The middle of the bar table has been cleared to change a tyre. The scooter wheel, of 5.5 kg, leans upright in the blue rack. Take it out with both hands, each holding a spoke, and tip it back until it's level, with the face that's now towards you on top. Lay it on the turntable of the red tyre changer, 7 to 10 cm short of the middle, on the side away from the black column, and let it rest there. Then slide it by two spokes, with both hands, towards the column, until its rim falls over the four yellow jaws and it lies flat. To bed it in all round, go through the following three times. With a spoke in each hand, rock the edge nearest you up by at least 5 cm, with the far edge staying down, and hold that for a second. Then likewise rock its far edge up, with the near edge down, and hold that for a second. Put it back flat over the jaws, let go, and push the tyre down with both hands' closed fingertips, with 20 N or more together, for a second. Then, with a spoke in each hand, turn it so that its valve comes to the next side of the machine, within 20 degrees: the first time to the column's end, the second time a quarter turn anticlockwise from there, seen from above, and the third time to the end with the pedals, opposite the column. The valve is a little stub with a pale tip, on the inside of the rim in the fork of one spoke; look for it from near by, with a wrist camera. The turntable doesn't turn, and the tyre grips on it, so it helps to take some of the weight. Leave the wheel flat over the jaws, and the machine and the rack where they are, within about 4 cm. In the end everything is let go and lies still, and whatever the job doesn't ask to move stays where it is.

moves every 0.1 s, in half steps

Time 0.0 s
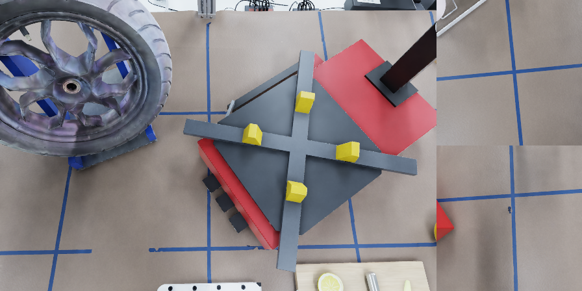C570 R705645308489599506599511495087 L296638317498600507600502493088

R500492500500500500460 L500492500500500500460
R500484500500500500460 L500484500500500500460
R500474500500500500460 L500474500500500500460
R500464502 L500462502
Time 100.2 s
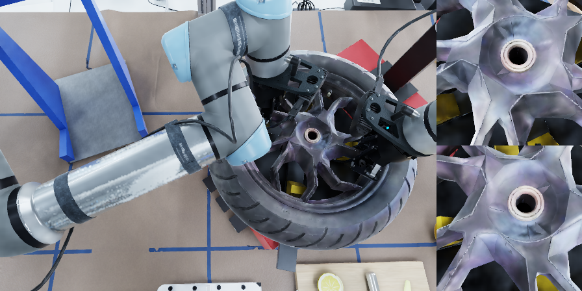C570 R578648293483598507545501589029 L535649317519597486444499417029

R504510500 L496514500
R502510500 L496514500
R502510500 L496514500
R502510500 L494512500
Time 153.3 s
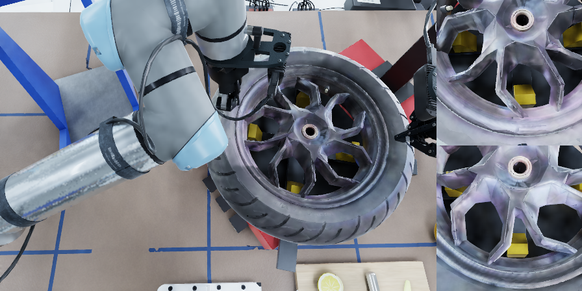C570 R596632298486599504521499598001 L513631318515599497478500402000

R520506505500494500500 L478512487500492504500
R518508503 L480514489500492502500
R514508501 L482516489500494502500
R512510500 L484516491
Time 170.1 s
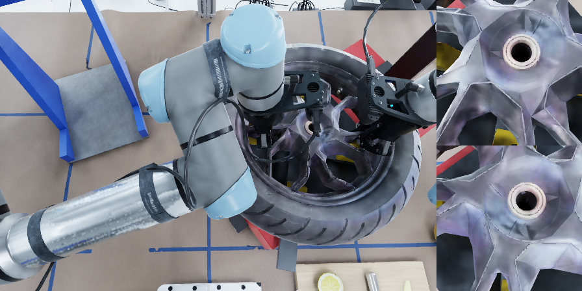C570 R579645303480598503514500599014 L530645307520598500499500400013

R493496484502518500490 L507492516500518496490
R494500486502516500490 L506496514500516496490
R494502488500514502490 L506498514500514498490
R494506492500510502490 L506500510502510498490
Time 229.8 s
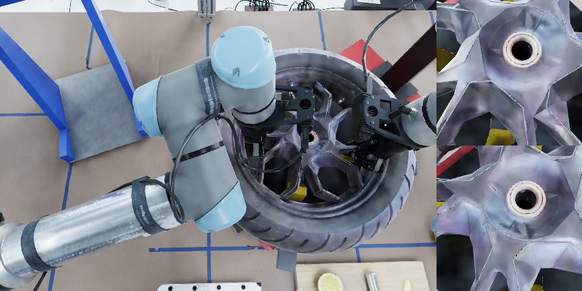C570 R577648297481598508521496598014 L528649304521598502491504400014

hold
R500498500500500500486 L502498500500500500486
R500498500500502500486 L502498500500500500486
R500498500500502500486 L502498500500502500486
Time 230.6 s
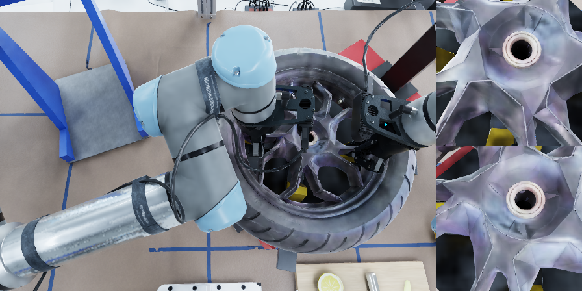C570 R577648297481598508521496598014 L528649304520598502491504401013

R500496500 L502492500
R498496500 L504490502
R498494502 L504488502
R496492502 L506486504
R496492502 L506484506
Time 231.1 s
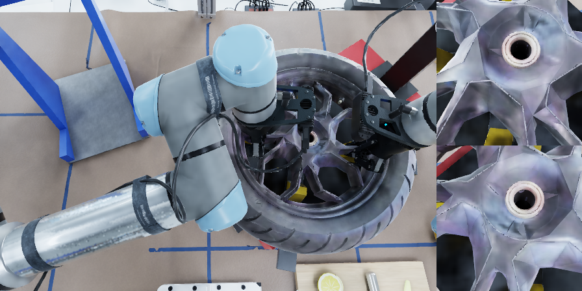C570 R577648297482598508522497598014 L528648304520598502491504401013

R496490502 L506482506
R496488502 L506482506
R496486502 L506480506
R496484502 L506480504
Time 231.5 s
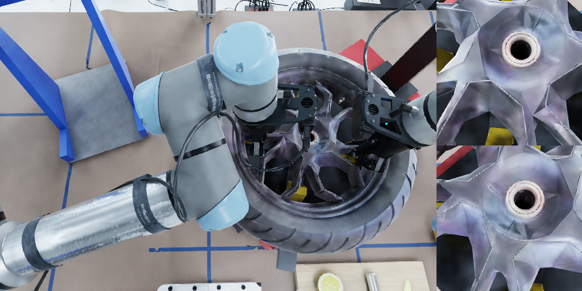C570 R577647297482598507522497597014 L528648304520598502491503400013

R496482502 L506478504
R496482502 L506476504
R496482502 L506476506
R496484504 L506478506
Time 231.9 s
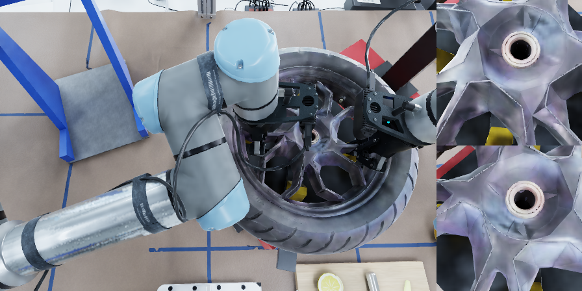C570 R577646297482598507522497597014 L528647304520598502491503400013

R496486506 L508480510
R498488508 L508482512
R498490512 L511484516
R501494516 L511488518
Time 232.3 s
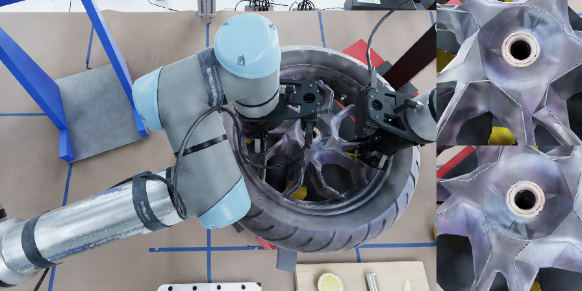C570 R577645298482598508522497597014 L528645305520598502491504400013

R501498516 L511492520
R501500518 L513494520
R501502516 L513494518
R501502514 L511496516
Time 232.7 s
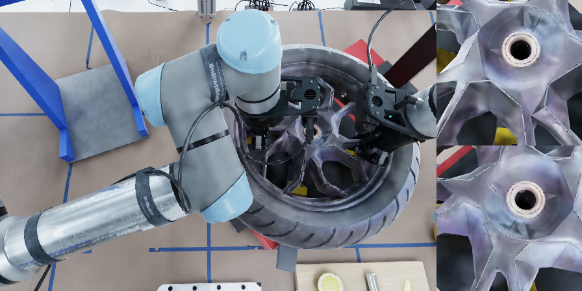C570 R578645300482598507522497597014 L529646306519598502491503400013

R500504512 L510498514
R498504510 L510498512
R498504508 L510500510
R498504508 L508500508
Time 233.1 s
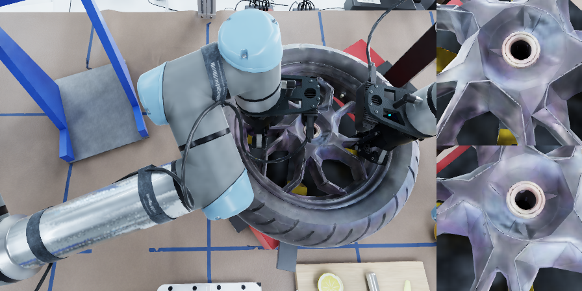C570 R578646301482598507522497597014 L529647307520598502491503400013

R498504506 L508498508
R496504506 L508498508
R496504504 L508498506
R496504504 L508498506
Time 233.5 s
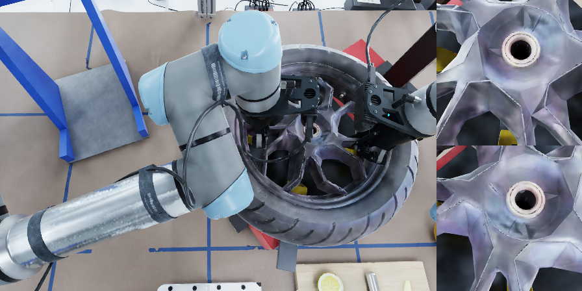C570 R579647301482598507522497598014 L529647308520598502491504400013

R496506504 L506500504
R496506502 L506500504
R496506502 L508500504
R496506500 L508500502
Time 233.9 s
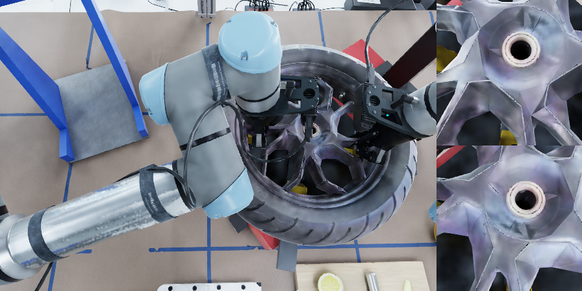C570 R579647301482598508522497597014 L530648308520598502491504400013

R496506500 L506502502
R496506500 L506502502
R496506500 L506502500
R496504500 L506500500
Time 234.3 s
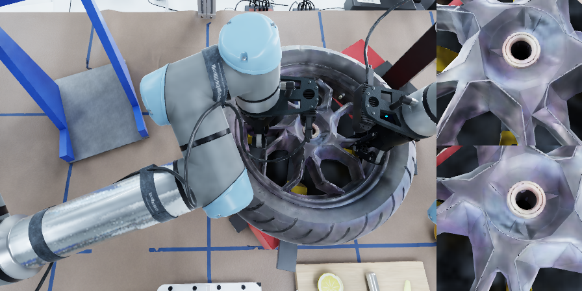C570 R579648301482598508522497597014 L530649308520598502491504400013

R496502500 L506498500
R496500500 L506498500
R496498502 L506496502
R494498502 L506496502
R494498502 L506496502
R494498502 L506496502
R494498502 L506496500
R494498500 L506496500
R494498500 L506496500
R494498500 L506496500
R494498500 L506496500
R494496500 L506496500
R494496500502498502516 L506494500500500496516
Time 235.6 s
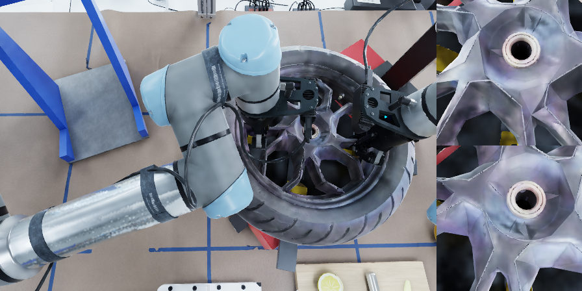C570 R579649301482598508522497597014 L530649308520598502491504400013

R494496500502498502516 L506494500500500496516
R494496500502498502516 L506494500500500496516
R494496502502498502516 L506494500500500498516
R498498500500498502511 L504496502502500498514
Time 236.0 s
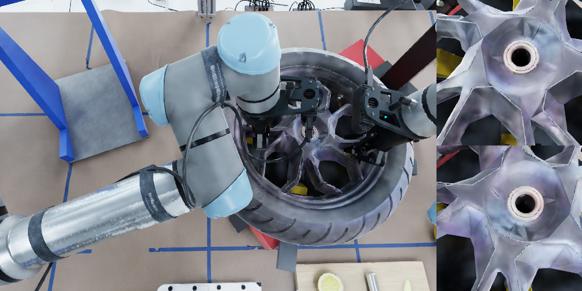C570 R578648301481598508521496598030 L530648308521598502491504400029

hold
hold
hold
hold
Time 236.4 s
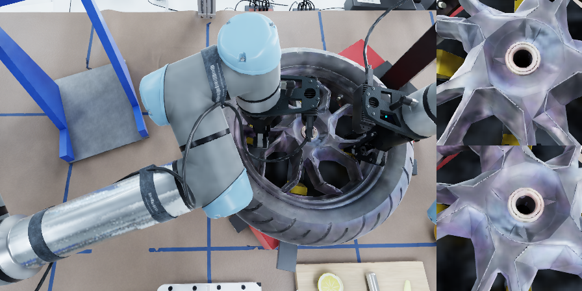C570 R578648301480598508521496598030 L531648309521598503491505401029

hold
L498504498
L498504498
R500502500 L496504498
R502502500 L496504498
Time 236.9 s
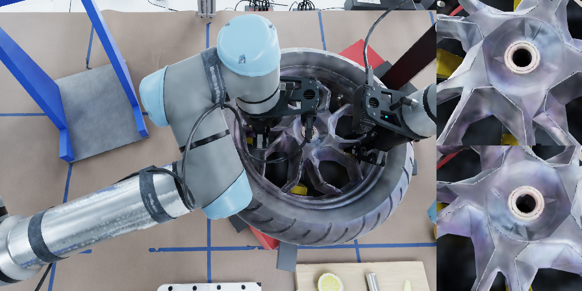C570 R578648301480598508521496598030 L530648308521598503491505401029

L496504498
L496504498
R502502500 L496504498
R502502500 L496504500
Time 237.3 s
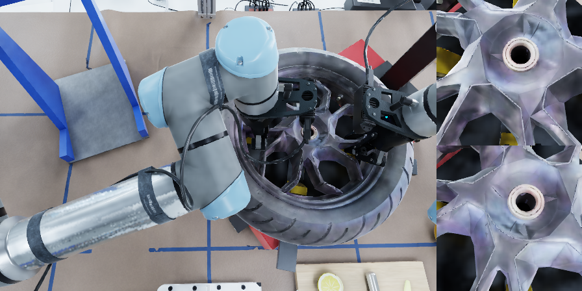C570 R578649301480598508521496598030 L530649308521598503491505401029

hold
hold
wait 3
R502490498 L498488500
R504480498 L496478500
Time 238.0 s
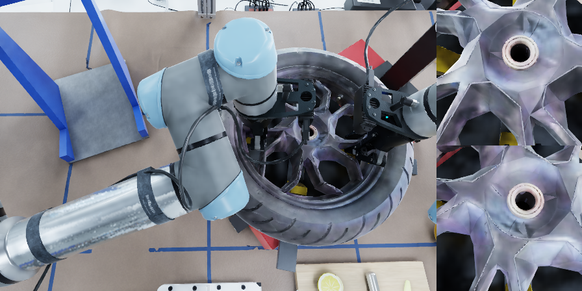C570 R579649301480598508521496598030 L530649308521598503491505401029

R506470498 L494468500
R508462498 L490462502
R508458498 L490458502
R508456498 L490456502
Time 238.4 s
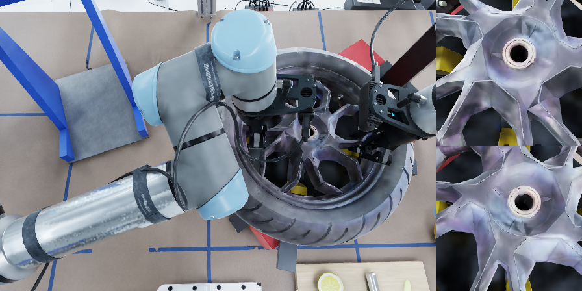C570 R579645301480598508521496598030 L528646308521598502491504401029

R508456498 L492454502
R508456498 L492452502
R508454498500500500471 L492452502500500500471
R508454498500500500471 L492452502500500500471
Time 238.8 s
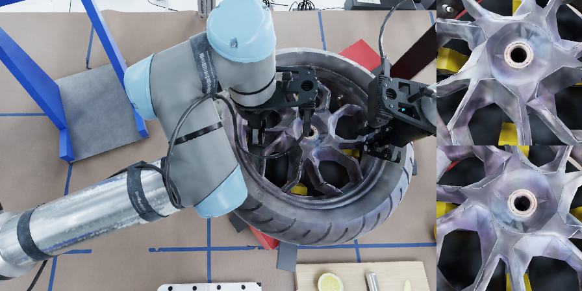C570 R580641301481598508521496598030 L527641308521598502491504401029

R510456496500502500471 L490454506500502500471
R512458496 L486454508500504502490
R516462491500506498483 L483460515498508502480
R520468487500508498500 L479464519498510502494
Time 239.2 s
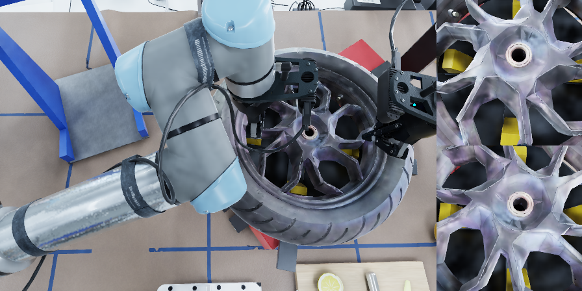C570 R582635300481598508522496597001 L525636309521598502489504401000

R523474483498510498500 L477470523498514502500
R525480479498512498500 L475476527498516504500
R525486477498512498500 L475482529498518504500
R525490475498514496500 L473488533500520504500
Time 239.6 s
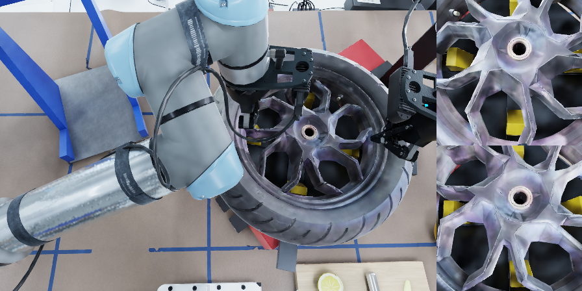C570 R585633298482598508526497596000 L522633312519598500483503401000

R525494475498514496500 L473492535500520504500
R525496473496514496500 L475494537500520504500
R523498471496514496500 L475496537498520504500
R521498471496514498500 L477496539498520504500
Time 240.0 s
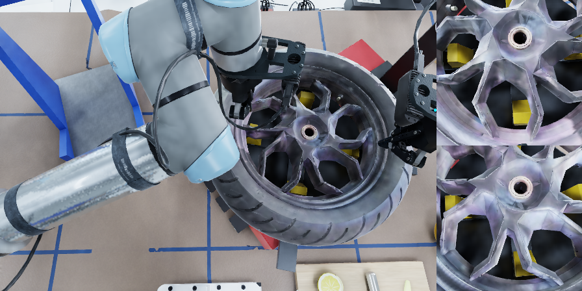C570 R588632295484598508531497595001 L520633315518598498476503403000

R521498471496514498500 L479496539498520506500
R521498471496514498500 L479496541498520506500
R519498469496514498500 L481496541500520506500
R519498469498512498500 L483496541500520504500
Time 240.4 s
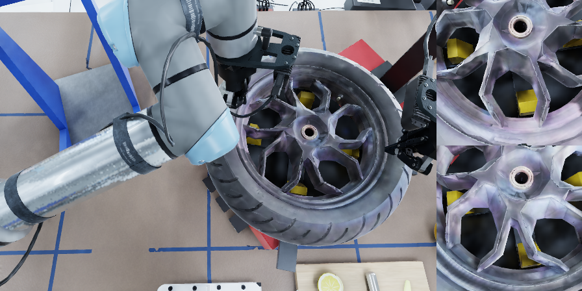C570 R590632292485599507538499593001 L517633320515599496467501406000

R513498476498510498500 L487496532500514504500
R513498478498508498500 L489496530500514502500
R511498480498508498500 L489496528500512502500
R511500480498508498500 L491498526500512502500
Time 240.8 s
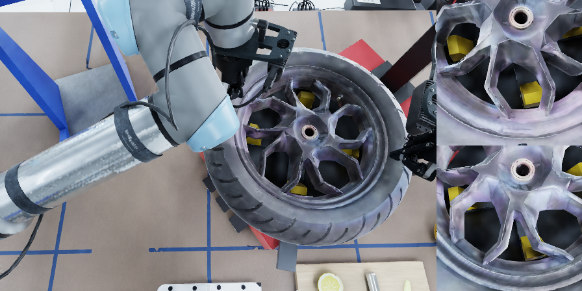C570 R592632289486599507541499591001 L515633323514599495461501408000

R513502480498508498500 L491500524500510502500
R513504482498506498500 L491504522500510502500
R511506482498506500500 L491506520500508502500
R509506486 L491506518500508502500
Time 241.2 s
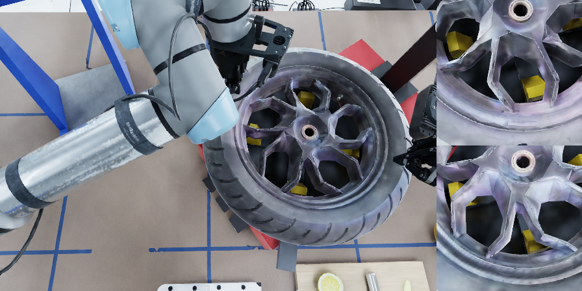C570 R594633287487599506544500590001 L514634326513599495457500410000

R510508488 L492508512
R508508492 L494508508
R508510494 L494508504
R506510494 L494508502
